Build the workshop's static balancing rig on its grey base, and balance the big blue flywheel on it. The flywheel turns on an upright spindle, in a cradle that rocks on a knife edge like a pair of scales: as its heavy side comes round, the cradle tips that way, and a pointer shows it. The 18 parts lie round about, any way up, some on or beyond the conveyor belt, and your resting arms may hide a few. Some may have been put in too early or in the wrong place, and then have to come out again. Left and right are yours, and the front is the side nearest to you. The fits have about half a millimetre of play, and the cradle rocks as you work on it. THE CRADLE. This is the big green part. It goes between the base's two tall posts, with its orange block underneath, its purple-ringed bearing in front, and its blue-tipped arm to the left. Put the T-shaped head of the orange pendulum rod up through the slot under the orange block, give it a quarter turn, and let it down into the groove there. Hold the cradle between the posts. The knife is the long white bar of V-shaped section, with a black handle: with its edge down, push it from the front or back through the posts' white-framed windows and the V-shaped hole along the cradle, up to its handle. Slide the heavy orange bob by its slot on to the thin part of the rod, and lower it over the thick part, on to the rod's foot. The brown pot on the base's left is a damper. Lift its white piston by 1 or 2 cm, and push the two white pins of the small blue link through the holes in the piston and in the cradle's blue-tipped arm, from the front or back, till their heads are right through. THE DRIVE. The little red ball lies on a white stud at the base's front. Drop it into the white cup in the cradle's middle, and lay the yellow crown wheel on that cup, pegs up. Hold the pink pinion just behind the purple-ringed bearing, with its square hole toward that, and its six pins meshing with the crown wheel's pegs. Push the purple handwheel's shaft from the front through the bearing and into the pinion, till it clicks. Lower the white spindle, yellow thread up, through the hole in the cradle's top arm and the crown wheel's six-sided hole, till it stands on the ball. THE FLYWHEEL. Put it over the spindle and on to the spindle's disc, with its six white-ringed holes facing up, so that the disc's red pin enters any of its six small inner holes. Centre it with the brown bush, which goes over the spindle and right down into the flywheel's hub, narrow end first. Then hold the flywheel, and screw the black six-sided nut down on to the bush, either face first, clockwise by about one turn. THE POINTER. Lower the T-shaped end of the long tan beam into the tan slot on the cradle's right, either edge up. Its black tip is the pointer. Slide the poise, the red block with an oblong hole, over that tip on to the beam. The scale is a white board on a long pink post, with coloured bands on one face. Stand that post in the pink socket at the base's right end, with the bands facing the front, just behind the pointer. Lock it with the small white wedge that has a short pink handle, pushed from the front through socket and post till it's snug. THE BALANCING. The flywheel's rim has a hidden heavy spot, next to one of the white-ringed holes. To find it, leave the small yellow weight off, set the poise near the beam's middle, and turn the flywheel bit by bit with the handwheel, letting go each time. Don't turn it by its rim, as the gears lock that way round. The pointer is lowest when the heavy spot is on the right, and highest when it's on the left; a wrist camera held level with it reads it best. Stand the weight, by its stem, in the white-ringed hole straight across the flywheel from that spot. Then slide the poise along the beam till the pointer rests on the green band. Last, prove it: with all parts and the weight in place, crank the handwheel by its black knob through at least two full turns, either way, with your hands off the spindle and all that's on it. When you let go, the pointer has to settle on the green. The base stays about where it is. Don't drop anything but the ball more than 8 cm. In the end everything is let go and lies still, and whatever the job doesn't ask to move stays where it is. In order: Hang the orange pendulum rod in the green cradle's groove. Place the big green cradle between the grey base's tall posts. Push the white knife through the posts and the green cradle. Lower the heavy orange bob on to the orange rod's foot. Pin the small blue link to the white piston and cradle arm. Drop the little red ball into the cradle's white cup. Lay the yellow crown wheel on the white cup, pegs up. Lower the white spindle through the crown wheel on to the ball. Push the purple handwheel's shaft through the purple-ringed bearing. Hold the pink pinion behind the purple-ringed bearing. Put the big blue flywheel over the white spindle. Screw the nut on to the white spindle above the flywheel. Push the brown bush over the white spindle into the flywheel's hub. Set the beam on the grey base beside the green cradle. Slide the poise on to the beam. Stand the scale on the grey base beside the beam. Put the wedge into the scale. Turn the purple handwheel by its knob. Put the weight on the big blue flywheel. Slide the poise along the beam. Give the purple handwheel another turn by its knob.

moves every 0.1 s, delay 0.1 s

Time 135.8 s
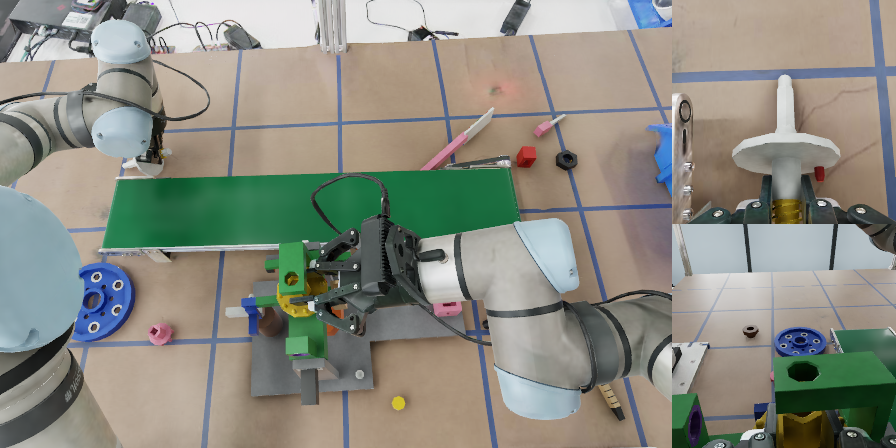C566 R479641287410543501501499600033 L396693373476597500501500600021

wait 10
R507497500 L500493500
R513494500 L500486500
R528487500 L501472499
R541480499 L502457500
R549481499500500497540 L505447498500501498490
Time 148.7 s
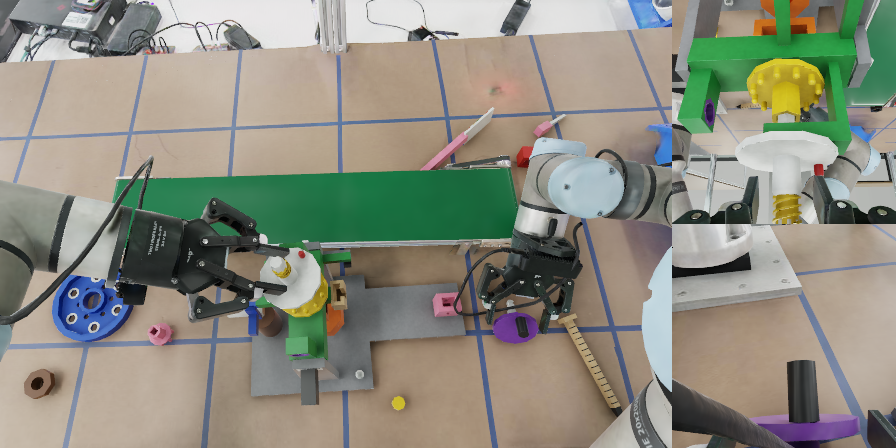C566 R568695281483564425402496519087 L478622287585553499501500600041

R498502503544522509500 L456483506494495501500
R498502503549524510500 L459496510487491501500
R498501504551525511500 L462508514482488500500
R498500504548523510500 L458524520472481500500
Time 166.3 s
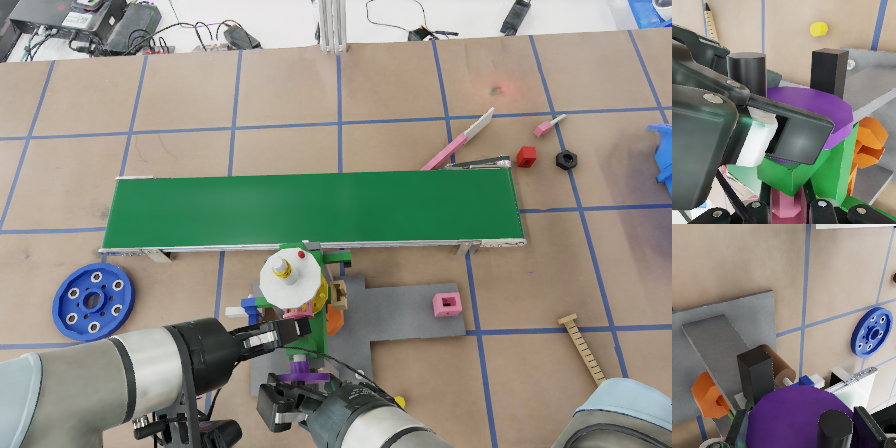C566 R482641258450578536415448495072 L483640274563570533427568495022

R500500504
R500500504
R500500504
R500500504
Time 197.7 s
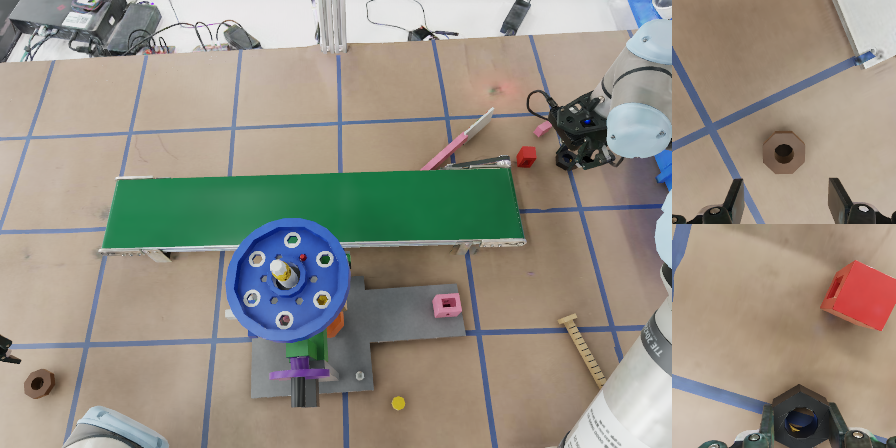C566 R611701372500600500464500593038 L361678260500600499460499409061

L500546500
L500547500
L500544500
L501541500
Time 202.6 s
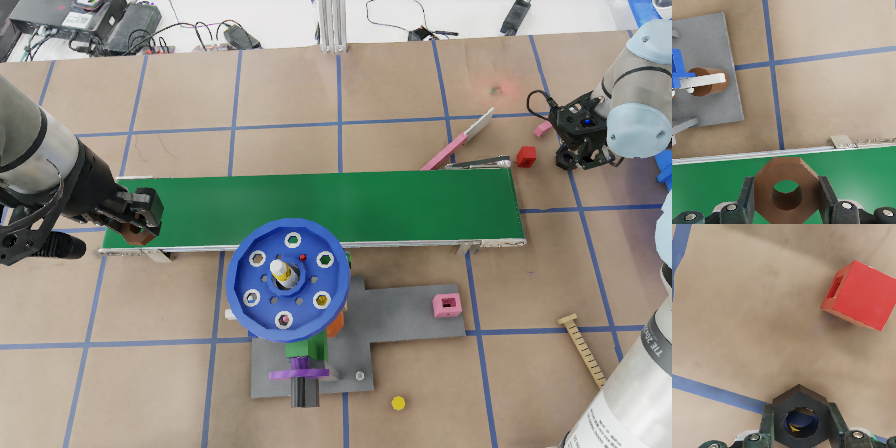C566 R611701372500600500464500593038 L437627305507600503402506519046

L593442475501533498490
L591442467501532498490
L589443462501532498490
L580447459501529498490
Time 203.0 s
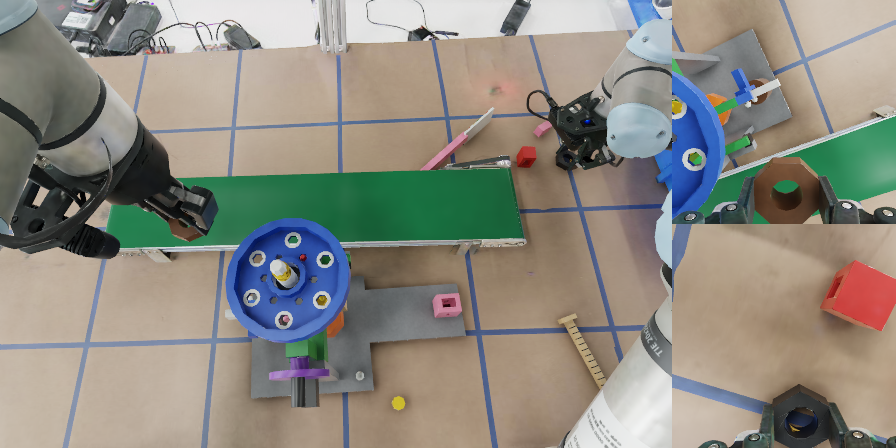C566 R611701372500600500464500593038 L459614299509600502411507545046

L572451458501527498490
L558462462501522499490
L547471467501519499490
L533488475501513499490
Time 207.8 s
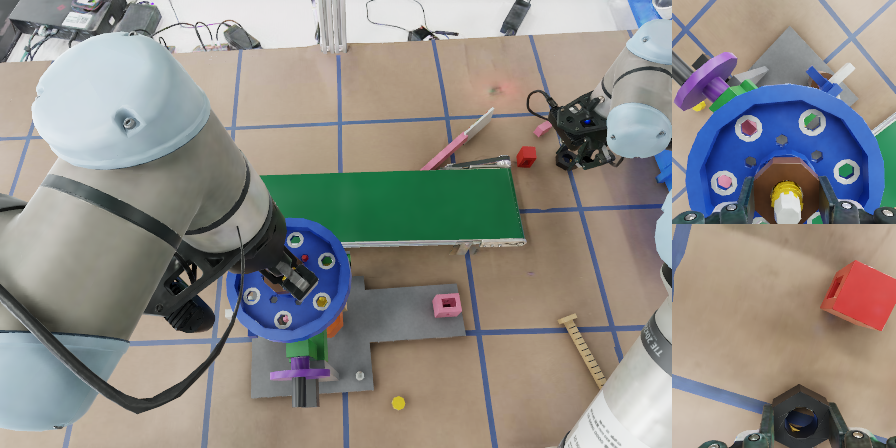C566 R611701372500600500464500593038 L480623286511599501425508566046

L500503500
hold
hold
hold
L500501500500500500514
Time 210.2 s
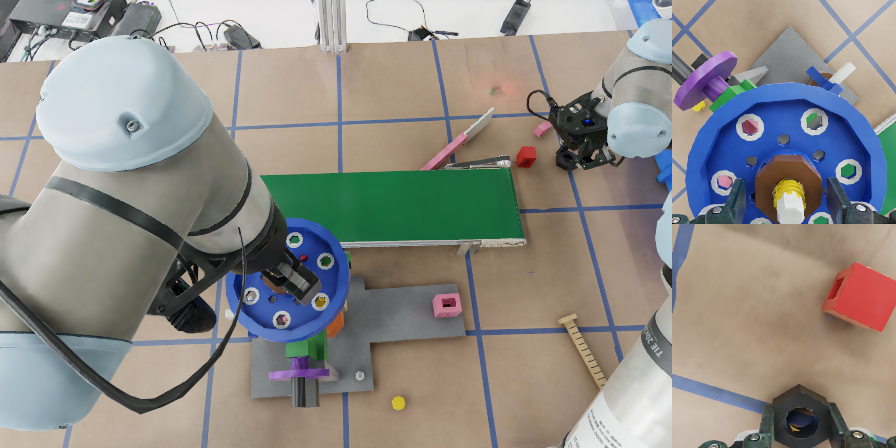C566 R611700372500600500464500593038 L480621286511599502425507566059

R484454506500493500490 L484452500497501501500
R473451509500488500490 L475450500495501501500
R454445511499480500490 L461458497489503501479
R439440513499473500490 L450466495485504500479
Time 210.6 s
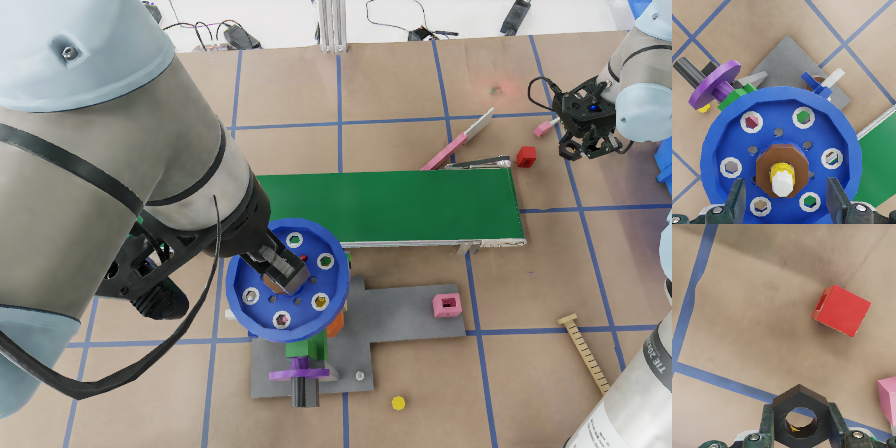C566 R607689373500600500458500591038 L476610286510599499426509566059

R426434510499468499490 L441481491476506496479
R417431506499464499490 L436493488469507492490
R412430500499462499490 L439508486462507484493
R409430494499461499490 L444518486457506476500
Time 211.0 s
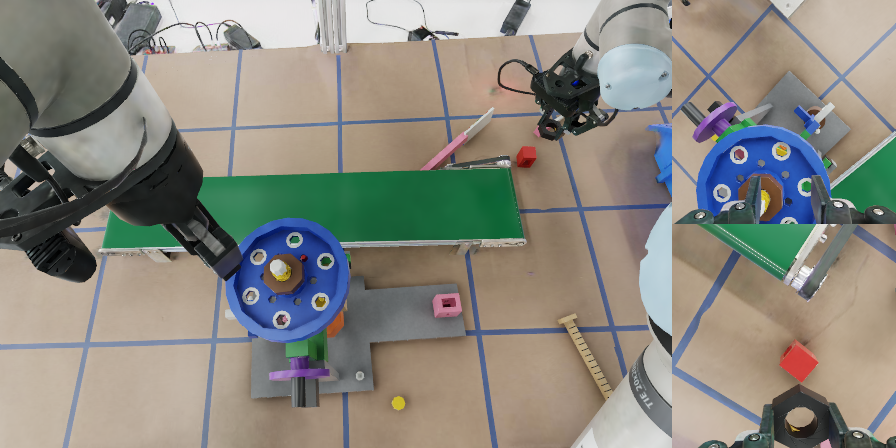C566 R587672375501600498432502573038 L460607283515595473431529566038

R408430487499460499490 L455525489456503467500
R407431482499459499490 L464529493456499461500
R407432475499459499490 L474529500460494455500
R408433470499458499490 L481529506463489452500
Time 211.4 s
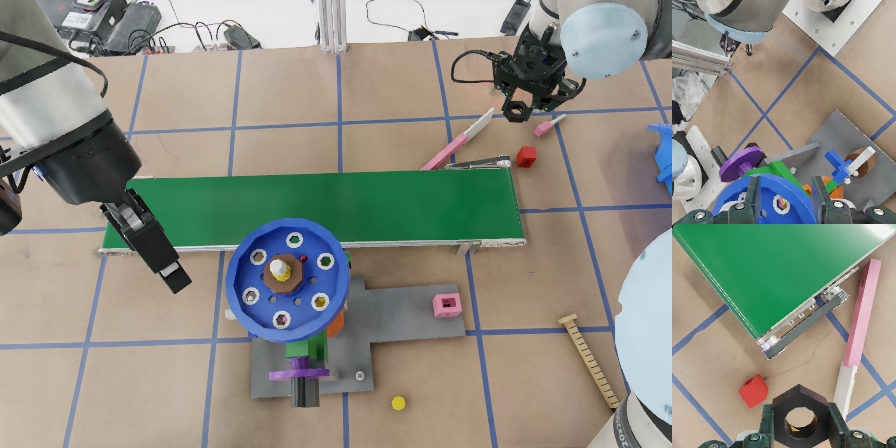C566 R567658372502600498414503551038 L451613281535575444444565552038

R409435463499458499490 L487529514467483450500
R411437458499458499490 L491528521470478450500
R412438452498458499490 L495528529474473451500
R414440448498458499490 L498528535476469453500
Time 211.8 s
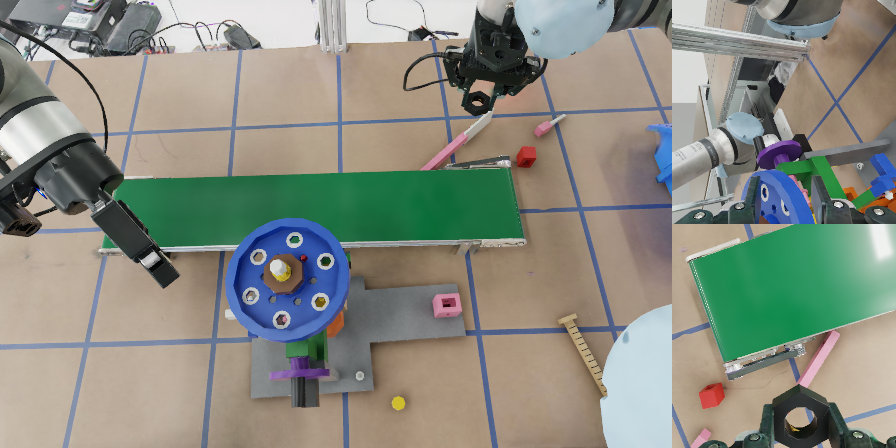C566 R543641362504600497401504513038 L448621285571531437477595521038

R416442443498457499490 L503527538480468459500
R418443438498457499490 L508525539483469465500
R421445433499457499490 L511520533487474475500
R423447429499457499490 L513515527491480483500
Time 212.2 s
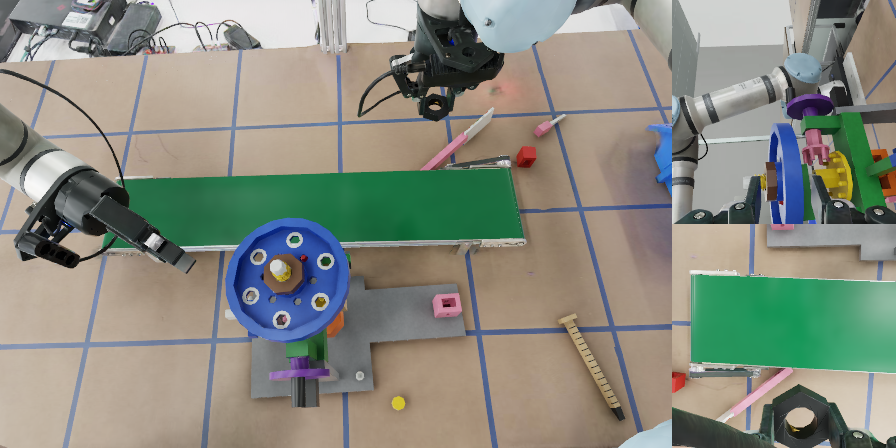C566 R525629350505600497402504482038 L449626293588500453502600505038

R426449425499456499490 L510510518494487490500
R428452422498456499490 L507506511496492494500
R431455417498456499490 L504503506498496497500
R433457414498455499490 L502502502
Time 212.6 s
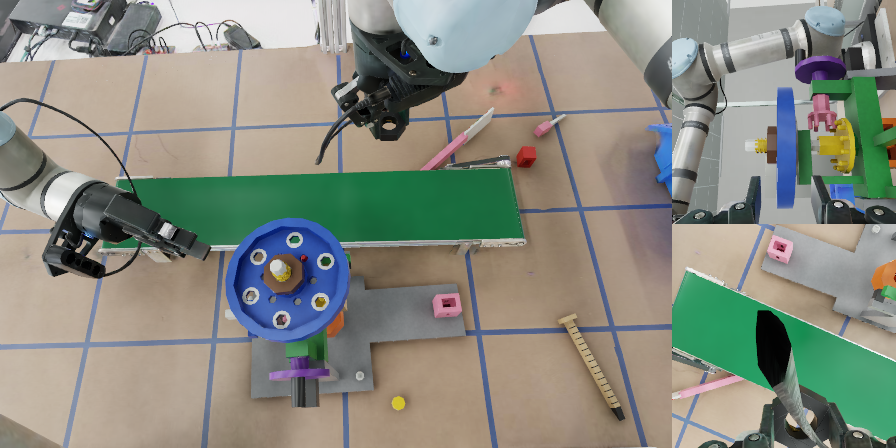C566 R508617332507600498415505448038 L452628297592491463510599501038

R436461410498455499490
R438464408498455498490
R442470409498457498490
R445475410498458498490
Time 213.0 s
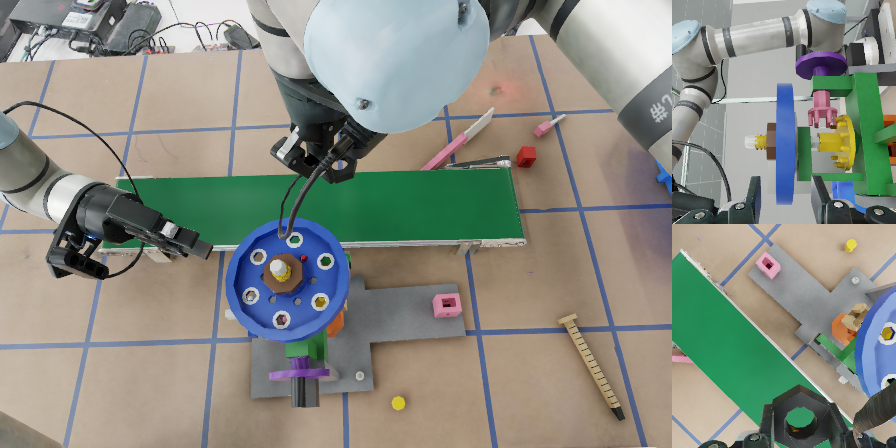C566 R492608310509600498439504421038 L452629297593490463511599500038

R453484421499464499490
R460491431499470499490
R471503449499478499490
R480514463499485499490
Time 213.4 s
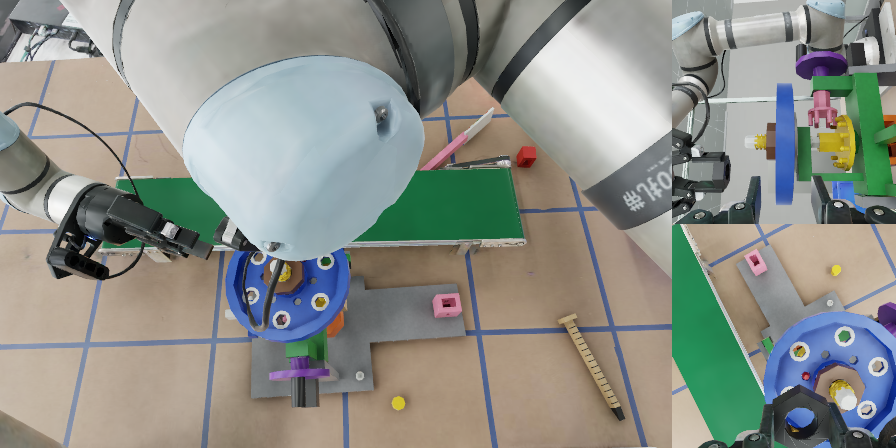C566 R481605290510599500466503406038 L452629297593490464511599500038

R488520478500491500490
R494522488500495500490
R497517494
R499511497
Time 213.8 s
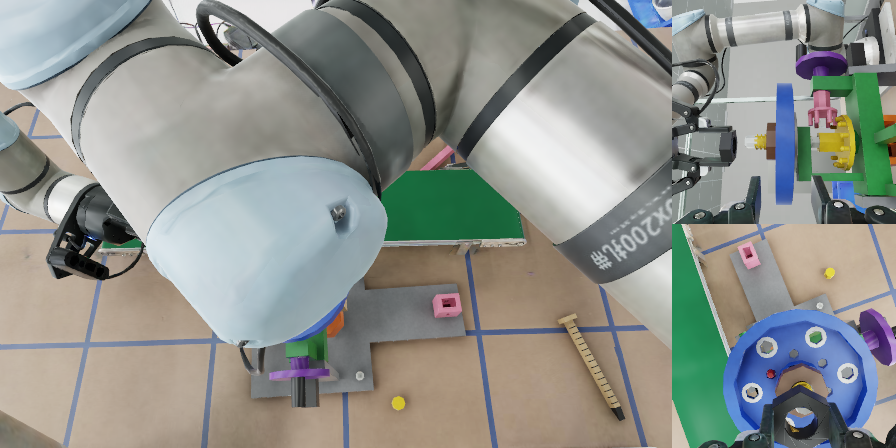C566 R479610287510599500472503404038 L452629297593490464511599500038

R499506498
R499503499
R500501499
hold
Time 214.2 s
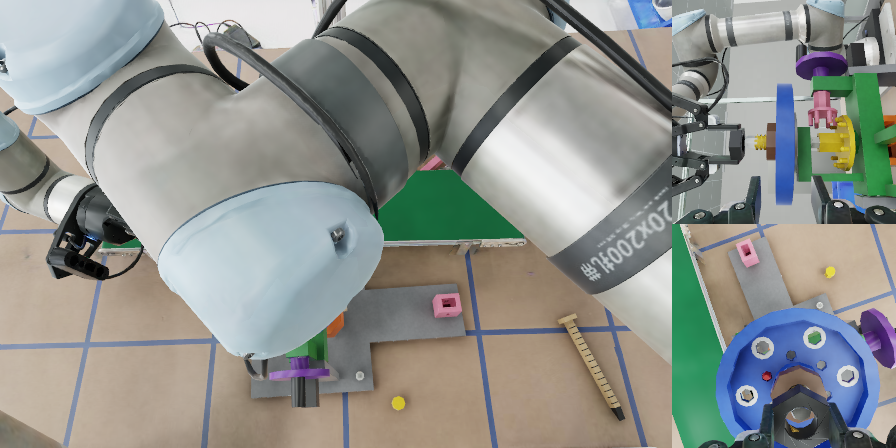C566 R478612286510599500472503404038 L452629297593490463511599500038

hold
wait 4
L506499498
L512499496
L521498492
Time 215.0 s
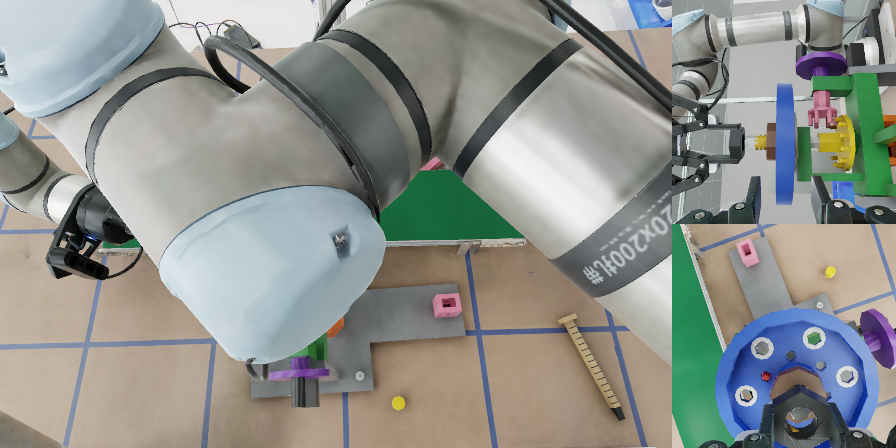C566 R478611286510599500472503404038 L452629297593490463511599500038

L529497489
L533497487
L534497486
L531497487
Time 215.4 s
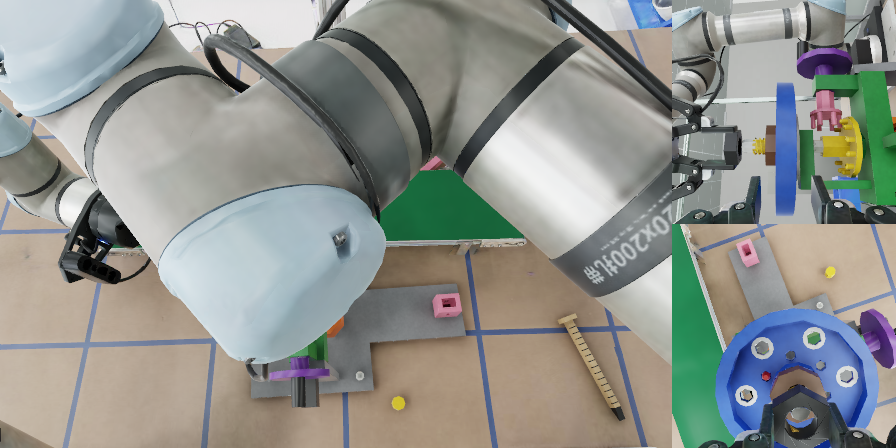C566 R478611286510599500472503404038 L460628294593490463511599501038

L527497489
L519498492
L513499495
L507499497500501500462
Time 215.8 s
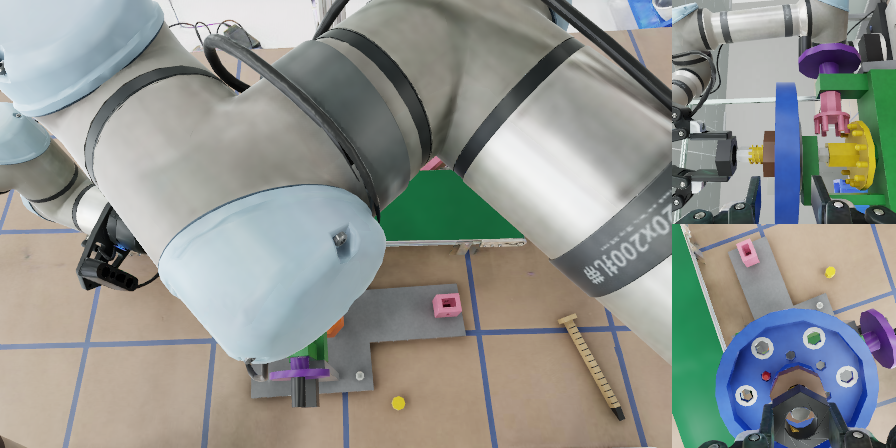C566 R478611286510599500472503404038 L465627293593490463511599501038

L504500498500501500462
L502500498500501500462
hold
L501500499500500500476
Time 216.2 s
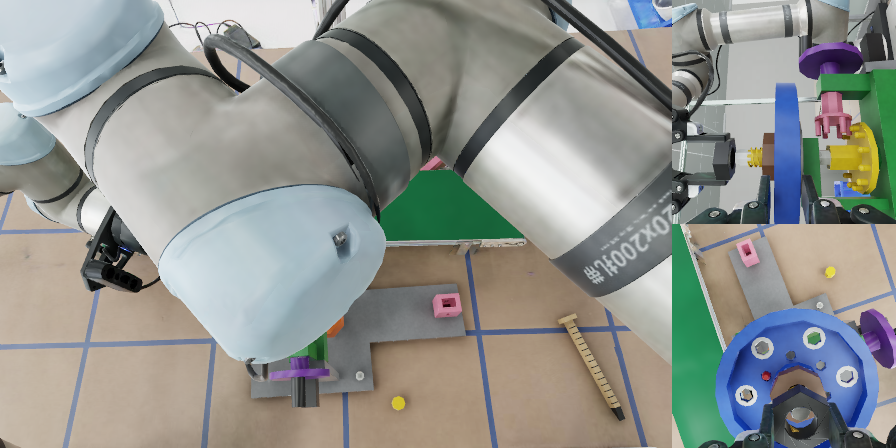C566 R478611286510599500472503404038 L466627292592490463511599501019

L500500500500500500481
L500500500500500500481
L500500500500500500481
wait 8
R500502500501500501490
R500504499
R500509500
R501512499
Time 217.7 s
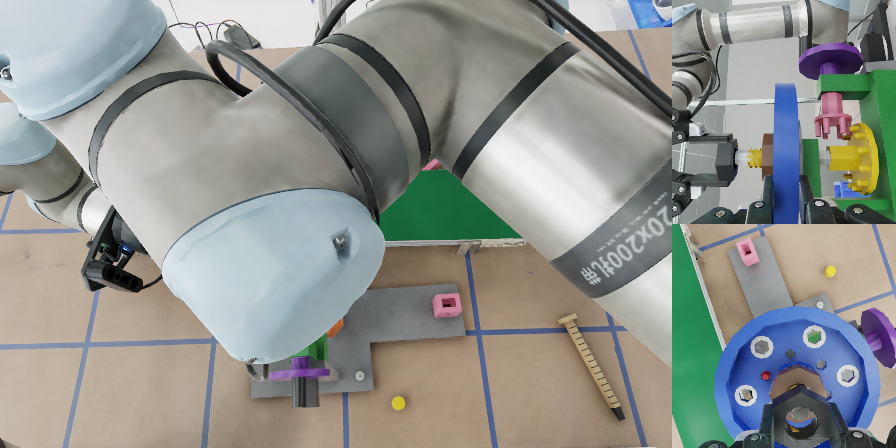C566 R478613286510599501472504404038 L466627292592490463511599501019

R501511500501504501490
R501509500502508501490
R501506500503519501490
R500504500504529501490
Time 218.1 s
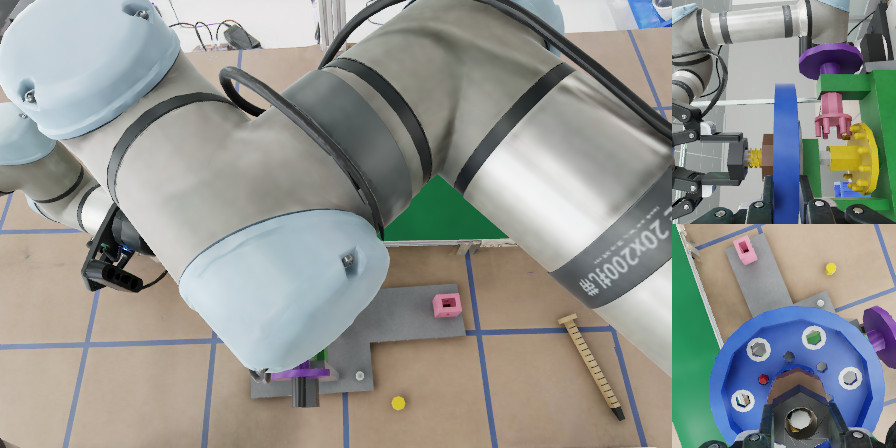C566 R479615286509600502466505406038 L466627292592490463511599501019

R501504500504537501490
R501504500504543501490
R500504500504541501490
R500503500504537500490
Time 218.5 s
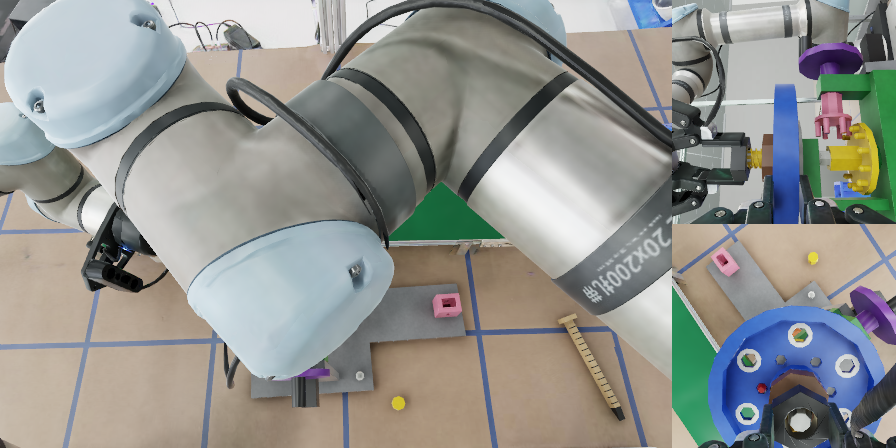C566 R479616286509600502441507420038 L466627292592490463511599501019

R500503500503528500490
R501504500502519500490
R501505500501511500490
R500505500501506500490
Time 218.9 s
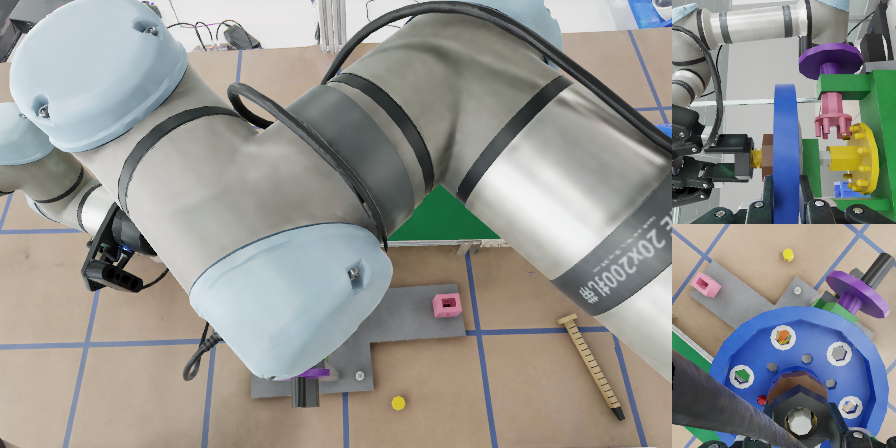C566 R479617286510600502424509436038 L466627292592490463511599501019

R500504500500503500490
R500503500
R500502500
R500502500
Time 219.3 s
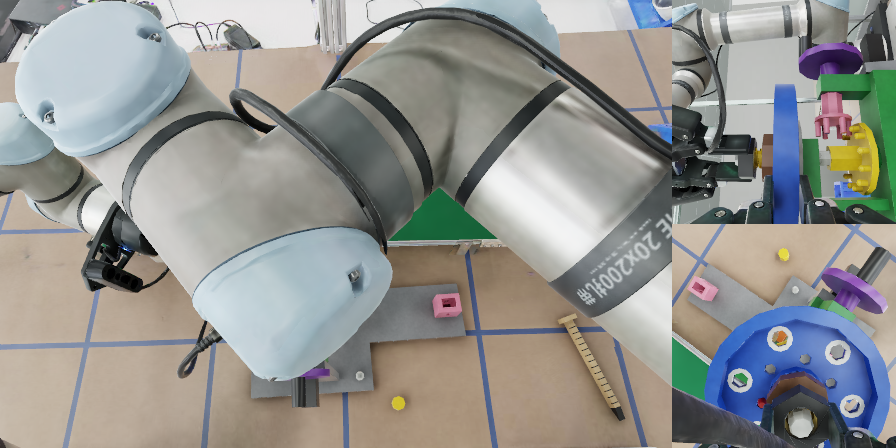C566 R479617286509600502423509437038 L466627292592491463511599501019

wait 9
R500501500500504500490
R500500500500508500490
R500500500502519501490
R500501500503529501490
R500501500504545501490
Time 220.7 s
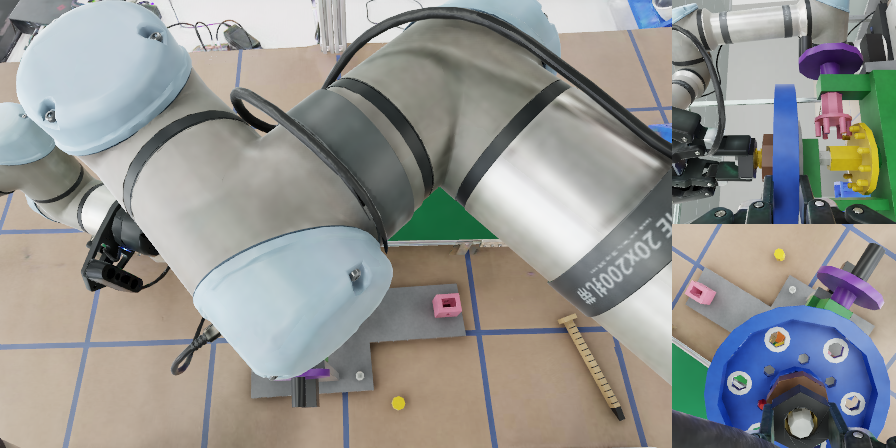C566 R479617286509600502415509449038 L466627292592490463511599501019

R501501500506558501490
R501502500507572501490
R501502500508581501490
R501502500508587500490
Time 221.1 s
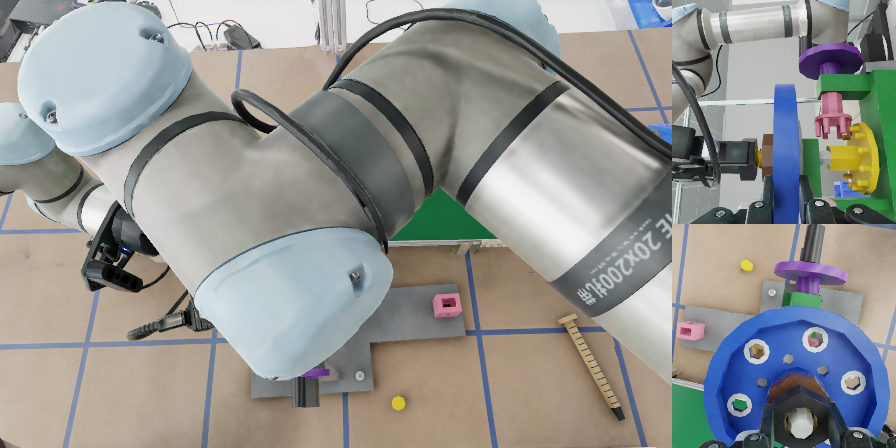C566 R479617286509600502400509502038 L466627292592490463511599501019

R501502500509590500490
R501502500509592500490
R501502499509594500490
R501502499509597501490
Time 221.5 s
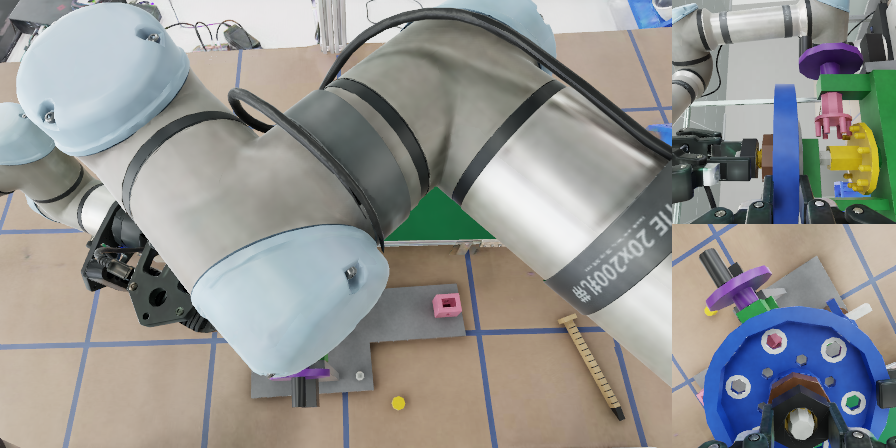C566 R479618286511599502425507566038 L466627292592490463511599501019

R501502499510599501490
R500502499510601501490
R500502499510603501490
R500502499510606501490
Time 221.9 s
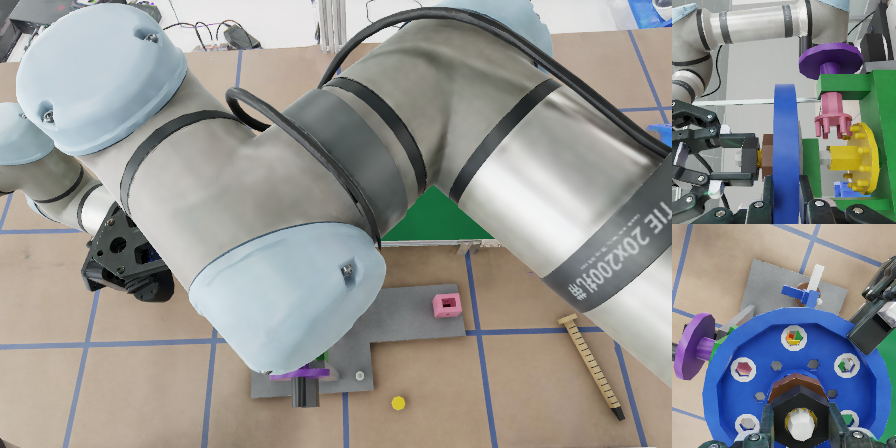C566 R479618286511599502486500599038 L466627292592490463511599501019

R500502500510608501490
R500503500510610501490
R500502500511612501490
R500503500511614501490
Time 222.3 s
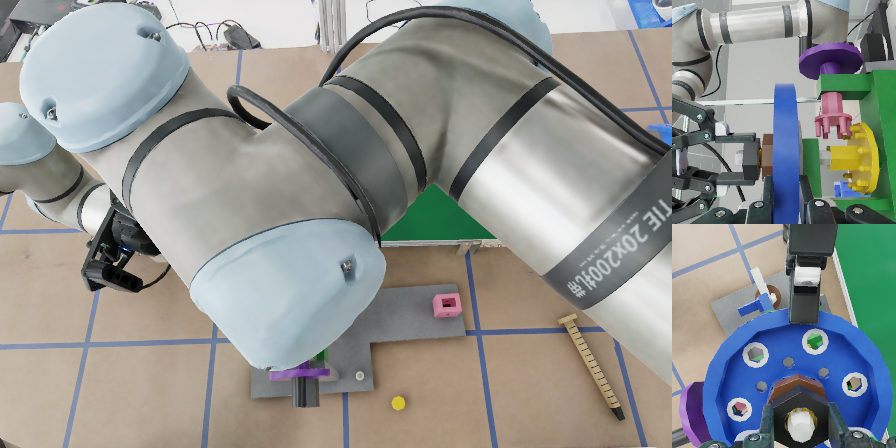C566 R479618286511599501547494588038 L466627292592490463511599501019

R500503500511616501490
R500503500511618501490
R500503500511620501490
R500503500512622501490
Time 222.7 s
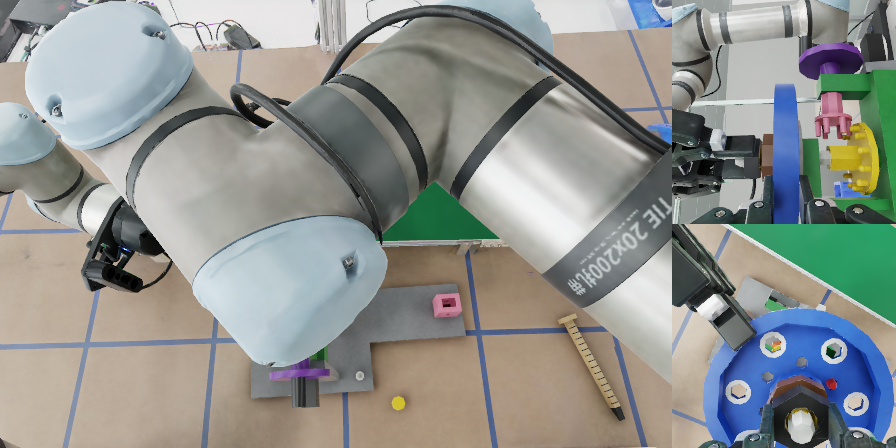C566 R479618286510599500593490536038 L466627292592490463511599501019

R500503500512624501490
R500502500512626501490
R500502500512628501490
R500502500513630501490
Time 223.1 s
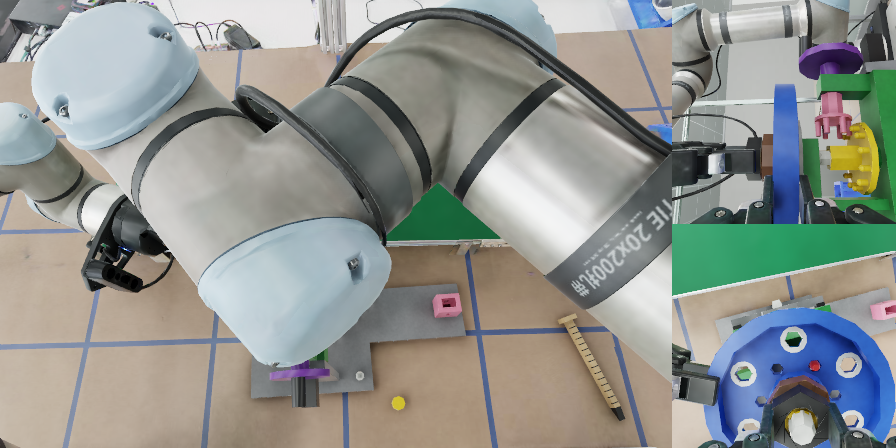C566 R479619286510600500594491466038 L466627292592490463511599501019

R500502500513632501490
R500501500513634501490
R500501500513637501490
R500501500512616501490
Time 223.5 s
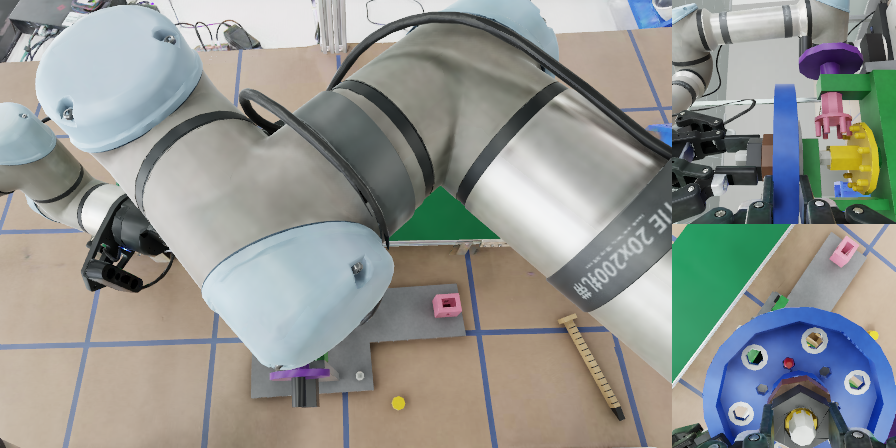C566 R479619286509600500549496413038 L466627292592490463511599501019

R500501500510596501490
R500500500508576501490
R500500500506555501490
R500500500506557501490
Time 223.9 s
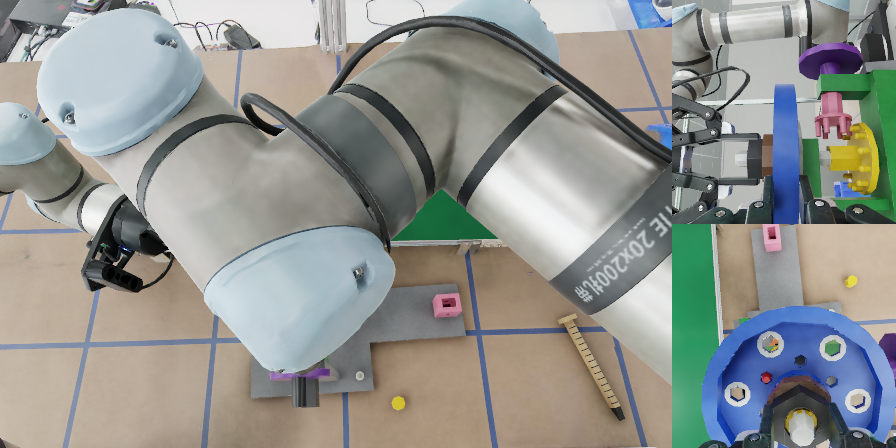C566 R479619286509600501484502401038 L466627292592490463511599501019

R500500500506561501490
R500500500507565501490
R500500501507567500490
R500500501506560500460
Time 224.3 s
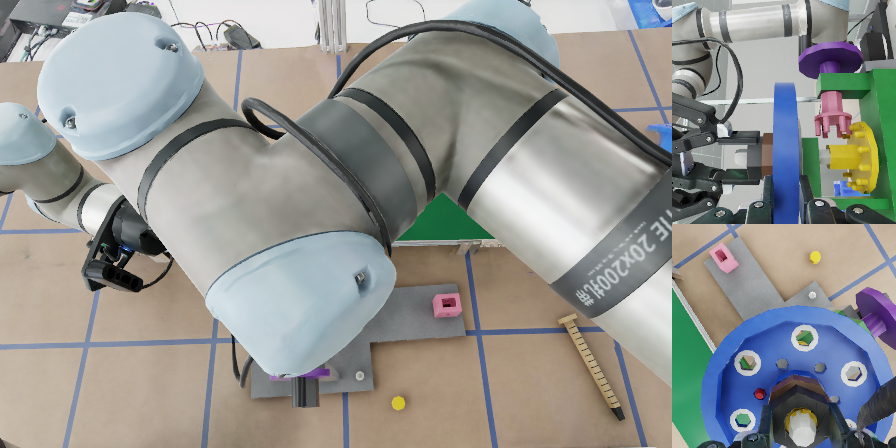C566 R479619286509600501439506421042 L466627292592491463510599501019

R500499501505553500460
R500499501504540500460
R501499500503530500460
R501500500502519500460
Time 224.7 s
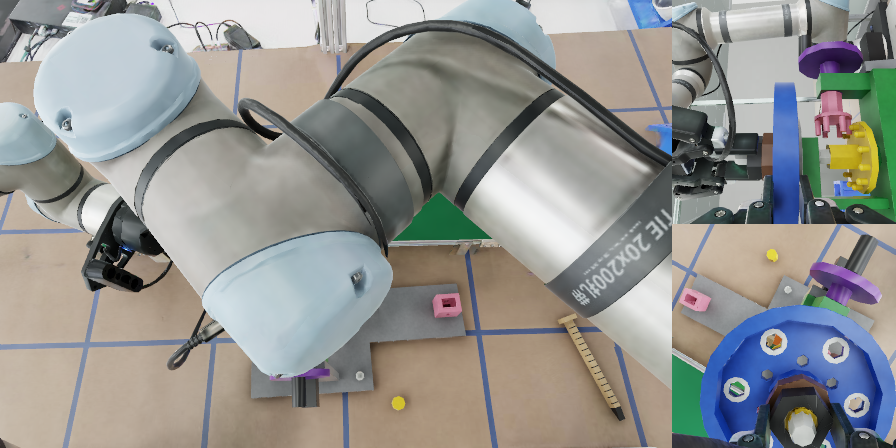C566 R479619286509600502412509453043 L466627292592491463510599501019

R501500500502511500490
R501500500501505500490
hold
hold
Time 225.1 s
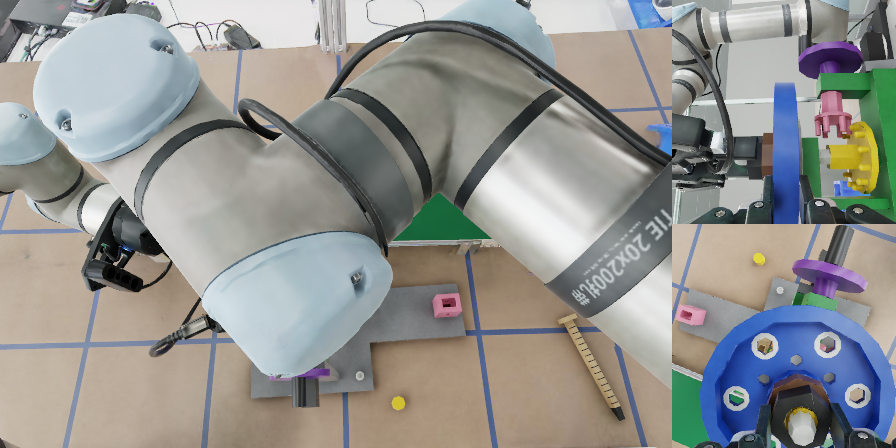C566 R479619286509600502408509461042 L466627292592491463510599501019

hold
R500500500500500500516
R500500500500500500516
R500500500500500500516
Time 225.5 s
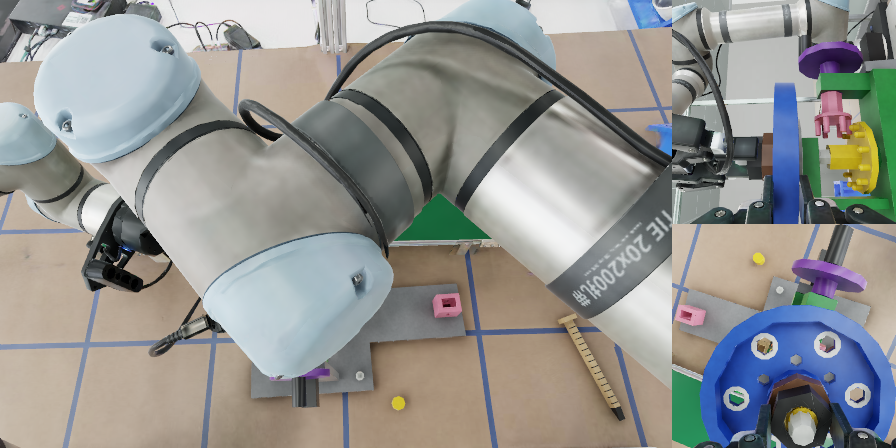C566 R479619286509600502408509461042 L466627292592491463510599501019

R500500500500500500516
R500500500500500500515
hold
hold
